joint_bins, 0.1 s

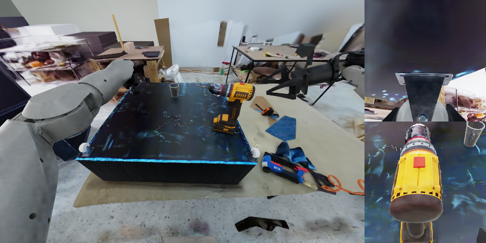R joints -59 -79 45 108 -68 -34 52, 550 -259 250, 31 85 -44, 94 -34 0, 89. L joints 91 29 -96 -32 -47 -38 46, 930 425 60, 51 29 -81, -54 84 -4, 37. Torso joints -52. Base. Head 0 43. Camera 157 62 450, 72 0 -69, -1 -100 -1

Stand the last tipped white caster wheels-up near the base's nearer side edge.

128 128 128 128 128 128 128 254 124 128 136 129 121 127 127 85 128 128 128 128 128 128
